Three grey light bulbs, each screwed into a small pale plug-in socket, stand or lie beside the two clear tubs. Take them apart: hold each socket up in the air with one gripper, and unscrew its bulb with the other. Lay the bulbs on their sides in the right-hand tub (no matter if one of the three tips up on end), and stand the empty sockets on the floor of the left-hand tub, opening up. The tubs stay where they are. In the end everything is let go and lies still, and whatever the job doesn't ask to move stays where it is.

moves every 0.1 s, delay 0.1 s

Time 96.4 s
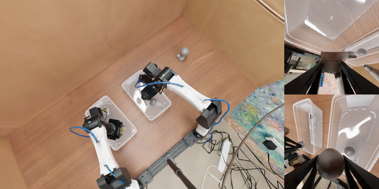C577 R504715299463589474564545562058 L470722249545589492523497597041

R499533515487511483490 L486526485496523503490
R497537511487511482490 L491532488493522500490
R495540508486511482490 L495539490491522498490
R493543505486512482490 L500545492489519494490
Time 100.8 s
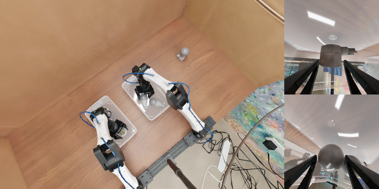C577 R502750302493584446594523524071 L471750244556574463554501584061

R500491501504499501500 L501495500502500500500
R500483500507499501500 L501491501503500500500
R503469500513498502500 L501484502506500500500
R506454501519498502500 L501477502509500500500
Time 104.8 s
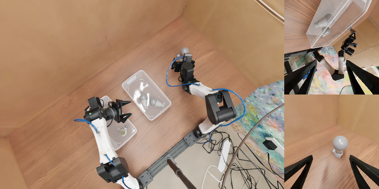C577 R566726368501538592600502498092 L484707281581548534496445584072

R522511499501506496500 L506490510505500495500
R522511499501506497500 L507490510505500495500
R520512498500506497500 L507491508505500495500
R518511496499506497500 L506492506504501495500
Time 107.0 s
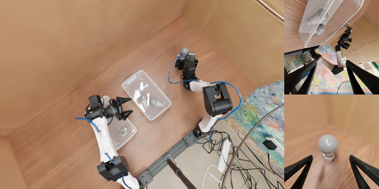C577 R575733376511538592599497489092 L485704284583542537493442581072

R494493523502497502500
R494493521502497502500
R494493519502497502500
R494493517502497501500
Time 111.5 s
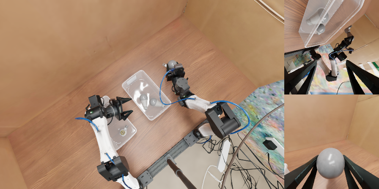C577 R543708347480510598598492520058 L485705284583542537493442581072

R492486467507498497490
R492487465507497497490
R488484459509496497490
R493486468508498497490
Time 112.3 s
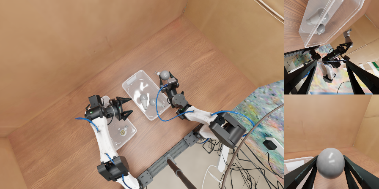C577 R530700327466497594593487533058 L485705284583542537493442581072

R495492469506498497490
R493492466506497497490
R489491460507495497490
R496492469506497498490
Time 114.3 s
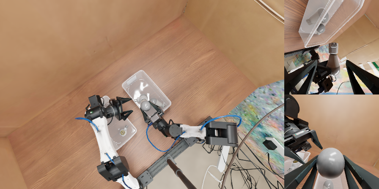C577 R502693283435482574575472559058 L485705284583542537493442581072

R497496493
R496496493502500500490
R497495493502499500490
R498494494
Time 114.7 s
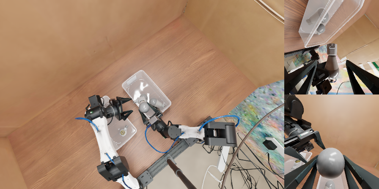C577 R500693281434482573574470560058 L485705284583542537493442581072

R499494495
R500495497
R501496498
R502496498
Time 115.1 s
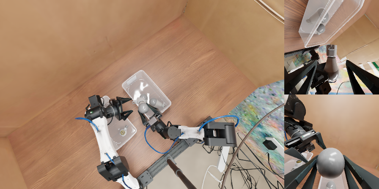C577 R500693280433481572574470560058 L485705284583542537493442581072

R502496498
R502496498
R502496499
R502496500
R502496500
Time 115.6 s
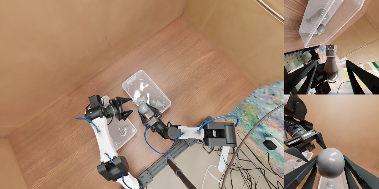C577 R500693279433482572574469560058 L485705284583542537493442581072

R502496500
R501496500
R501497500
R501497500
R501497500
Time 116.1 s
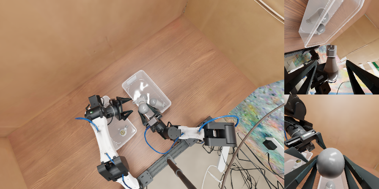C577 R500692279434481572574469560058 L485705284583542537493442581072

hold
hold
hold
hold
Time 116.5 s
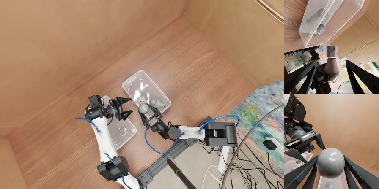C577 R500692279434480572574470560058 L485705284583542537493442581072

L508502503501501501500
L516505506
L525508506500502500500
L528508502497502499500
L525502500
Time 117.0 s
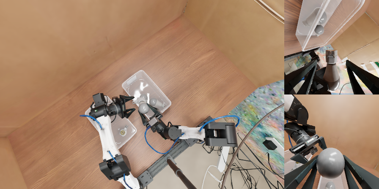C577 R500692279434480572574470560058 L492709288584542535497440580072

L519497499499500500500
L513493497
L511489496
L510488496
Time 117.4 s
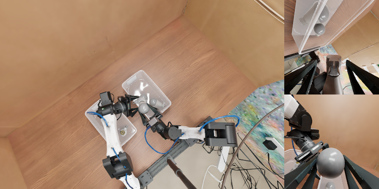C577 R500692279434480572574470560058 L496712289584542534496442581072

L511488496
L511489496
L511489496
L510489495
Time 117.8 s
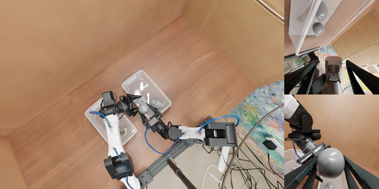C577 R500692279434480572574470560058 L498713290584542534496442581072

L508488495
L506487495
L503487495
L503486494
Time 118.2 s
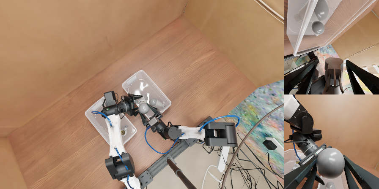C577 R500692279434480572574470560058 L500713290584542533496443582072

L503486494503500501500
L503486494503500501500
L502488496503500501500
L501493498
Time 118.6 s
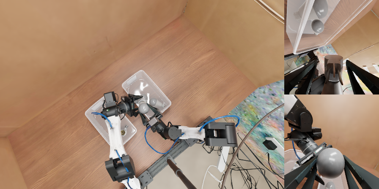C577 R500692279434480572574470560058 L500710289584542535496441580072

hold
L500503499
L500502500
hold
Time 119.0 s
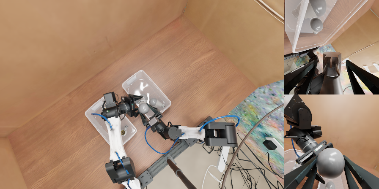C577 R500692279434481572574469560058 L500710289584542535496441580072

hold
hold
L500500501500500500460
L500500501500500500460
L500500501500500500460
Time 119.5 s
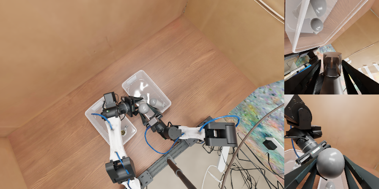C577 R500692279434481572574469560058 L501710289584542535496441580039

L500500500500500500461
L500500500500500500461
L500500500500500500461
R500500500501497498490 L500500500500501501490
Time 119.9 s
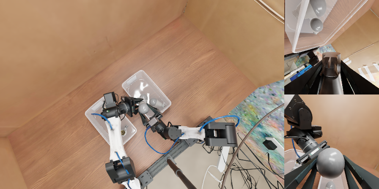C577 R500692279434481572574469560058 L501710289584542535496441580039

R499500499502493495490
R499500497503487491490 L499500501500502502490
R499502497504481488490 L499501502501504503490
R499504497504478486490 L499503502501505504490
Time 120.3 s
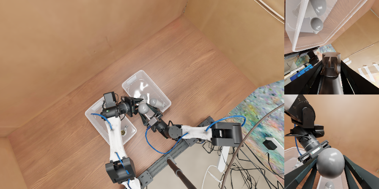C577 R500690279425485565565463566058 L500708289583543534498441581039

R498509497504477484490 L500508503501505503490
R499511496504477484490 L500510503501505503490
R499510496504477484490 L500509503501505503490
R498508496505477484490 L499507503502506504490
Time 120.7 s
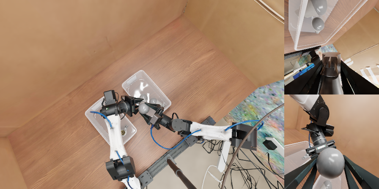C577 R500691278411497545541453578058 L501709288584546529503443582039

R497506496505477484490 L497505504503505503490
R497505495506477484490 L496504504503505503490
R497504494506477484490 L497505504503505503490
R498502494506477485490 L497506504503506503490
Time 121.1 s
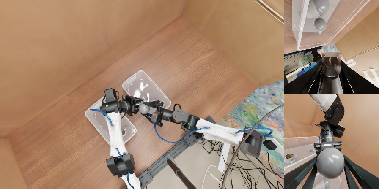C577 R500691278404513524513446583058 L501709288584549525507445583039

R499500493506476485490 L497507504503506503490
R499499492506476486490 L498508504503506503490
R498498491506475487490 L496510504503505504490
R497497490506474487490 L495512504503505504490
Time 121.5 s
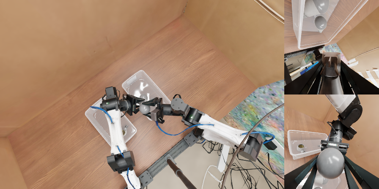C577 R500691277405531504485443581058 L502708288584550521512445583039

R498495490506474488490 L495513504502506505490
R498495491505476491490 L494514505502506505490
R498495491504478493490 L494515506503505505490
R497496492503484497490 L493516505502503504490
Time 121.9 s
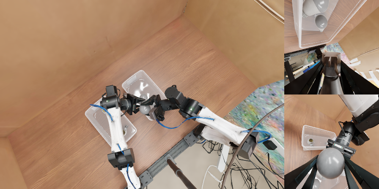C577 R501690275412546486459444572058 L503707288584551517516445582039

R497496493501489501490 L493516504501502504490
R497495493499492503490 L494516504501502503490
R497495494498494503490 L494515504
R497495494497494502490 L495514502
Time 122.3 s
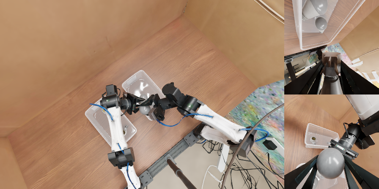C577 R500691275414548483455443568058 L502709289583553517519444580039

R498494494497494503490 L497511501
R498492493498495503490 L499508500
R498490493498496504490 L499505500
R498490493499496504490 L499505500
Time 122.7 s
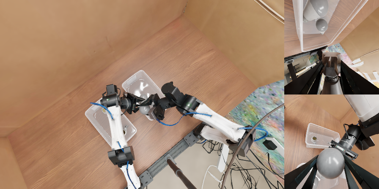C577 R500692275415549482453444569058 L502710289583553516520444580039

R498491494499496503490 L499505500
R498491495499497503490 L499504500
R498491495500497503490 L499504500
R499491496500498503490 L499504500
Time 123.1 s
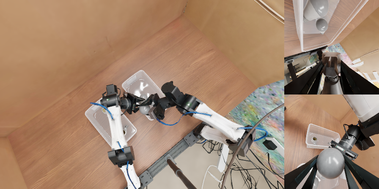C577 R500691275415548480453445569058 L502710289583553516520444581039

R499492497500498503490 L499504501
R501503500502502499490 L501500500498499499490
R502518503502506493490 L502492500498498498490
R501520504504507492490 L503489500497497498490
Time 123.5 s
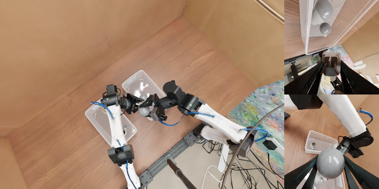C577 R499684271412540473453441565058 L501714289582556515522446581039

R501520504506509492490 L502490501496496499490
R502520507507510491490 L501491500495496499490
R502521509507511491490 L501491500495496499490
R503523513505511491490 L501492500496497499490
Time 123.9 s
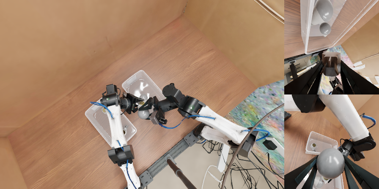C577 R499683268413541474452438563058 L500713289581557515521448583039

R503523514504511491490 L502494500497497499490
R503524514503510492490 L502495500497498498490
R503524514503510492490 L502495499497498498490
R503524513502509492490 L502495500
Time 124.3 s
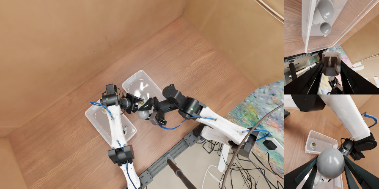C577 R499683268412542476453437562058 L500713289581557515520450584039

R503524513502509492490 L502495501
R503523512502508492490 L502496501
R503520510501507493490 L502496501
R502514508501506495490 L502497500
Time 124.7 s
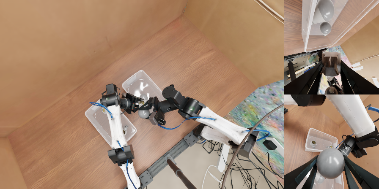C577 R499686270413546480453439564058 L500712289581557515519451585039

R501509506501504497490 L502498500
R500505504501502498490 L501499500
R500502502
hold
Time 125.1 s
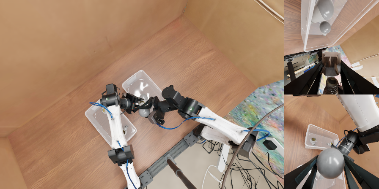C577 R500688272414549484454439565058 L500712289581556515518450585039

hold
hold
R500497498
R500494496 L500501501
R499496502499503498490 L494505501500499501490
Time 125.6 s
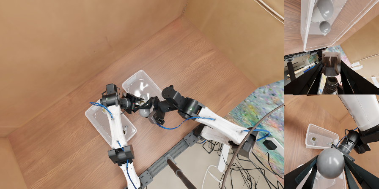C577 R500689271415550484453441565058 L501712289581556515518450585039

R497496509499506496490 L487508502500498503490
R494503522498511492490 L475513501499497505490
R490508533497515490490 L466517499499495507490
R491507531498513492490 L465517500500495508490
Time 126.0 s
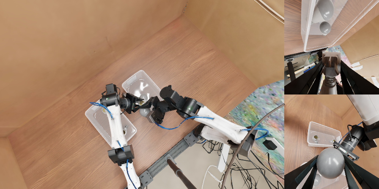C577 R499693274419558487452449571058 L496714289579558517518451586039

R493512535498515490490 L460514493499495509490
R494515540498518488490 L459511488498496510490
R493508537499515492490 L464510488499497510490
R494508538499516492490 L463505481499498512490
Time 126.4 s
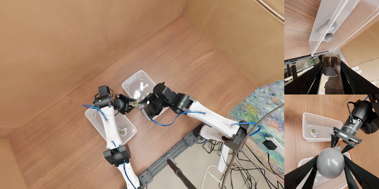C577 R498701282427568495455457578058 L487717289575563520516453587039

R494510539499517491490 L463500473499499513490
R494508535499515492490 L468493474501500513490
R494512537499516491490 L468484468502501515490
R494513539499518491490 L470480462502502516490
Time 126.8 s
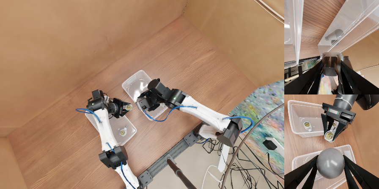C577 R497707290436577501460465585058 L478720282570569519518458589039

R494510536499516492490 L475483465501502515490
R496514537499517491490 L473490463499503515490
R495515539499518491490 L473499459497505515490
R495512535500516492490 L475502462496505513490
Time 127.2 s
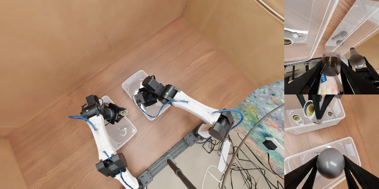C577 R495714299446584508469472591058 L472718273563576515524462589039

R496516536499517491490 L474508463495506513490
R496518537499518490490 L475513463494507513490
R496514535500517493490 L479511467495507512490
R498519535500518491490 L480518472493507510490
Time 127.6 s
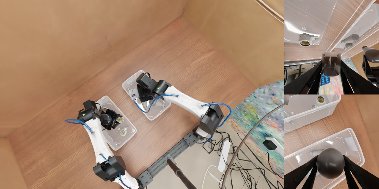C577 R494723306459591512480478595058 L467724264558582506531472591039

R499521536500519490490 L481524477492508509490
R498517533500517492490 L484522481492507508490
R500522532500518491490 L486533485489504504490
R501523532500518491490 L488544489486501501490
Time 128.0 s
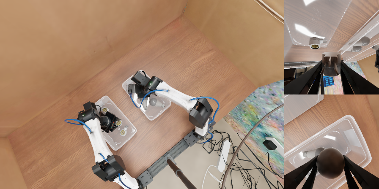C577 R494731312473595514491483598058 L464728260553585498538478590039

R499519530501516493490 L490542491486500500490
R502521526501515492490 L491535494488498500490
R502518523502514493490 L491525497492497501490
R500517522502513495490 L491520499493496502490
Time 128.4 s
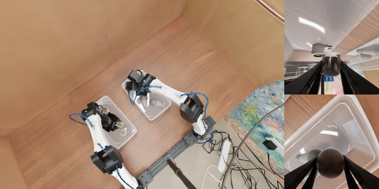C577 R494739317485598515503485599058 L464741259557581488537488592039

R501516519502511495490 L491518499494496501490
R500510516502508497490 L491514499495496502490
R500507514502506499490 L492512498496497502490
R499505513502505500490 L492511499497498502490
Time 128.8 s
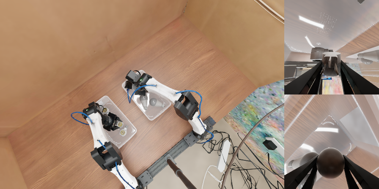C577 R495745319491598515509485599058 L464745259559580485534492594039

R499506512502504500490 L492512499497499502490
R499509512502504500490 L492513498497499501490
R498509512502503500490 L492512498497499501490
R499510512502503500490 L492511498
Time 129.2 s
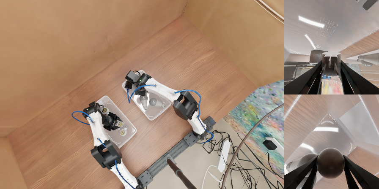C577 R495746320492598516511485598058 L464748259559579484534494594039

R499509511502503500490 L493509497
R500507510502502500490 L493507497
R501505509 L493506497
R501505509 L494505496
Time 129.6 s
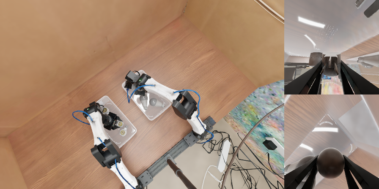C577 R494747320492598516511485598058 L464749260559579484534494594039

R501505508 L493505496
R501505508 L494505496
R501504508 L494505496
R501501507 L494505496
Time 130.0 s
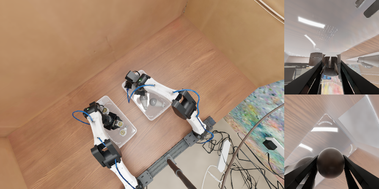C577 R495749321493598517511484598058 L463750260559579484534493594039

R500498505 L495504495
R498497503 L496503496
R497497502 L498502497
R497497501 L500501498
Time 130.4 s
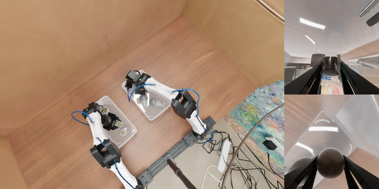C577 R495749322493598517512484598058 L462750259558580484533495594039

R498498501
hold
hold
hold
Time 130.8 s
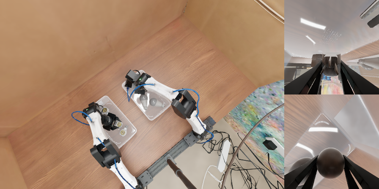C577 R495748323493598518512483598058 L462750259558580483533495594039

hold
R500500499500500500515 L501501499499500499524
R500501499500500500515 L501500499499500499524
R500500499500500500513 L500500500500500500520
hold
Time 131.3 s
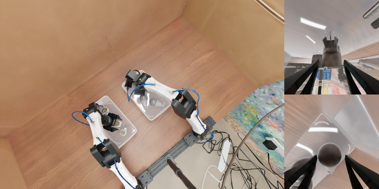C577 R495748323492598518512483598071 L462751259558579483533496594061

hold
hold
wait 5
R501493497498499499500 L500491500503502501500
R502486495497498499500 L500483500505504502500
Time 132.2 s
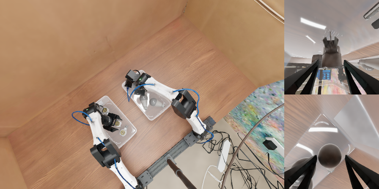C577 R495748322493598517512484598071 L462751259558579483533496594061

R499467497498497499500 L500462500510505506500
R496452498 L500442500514506510500
R492441503502499503500 L497425502517500511500
R493437506503500503500 L495421502517493511500
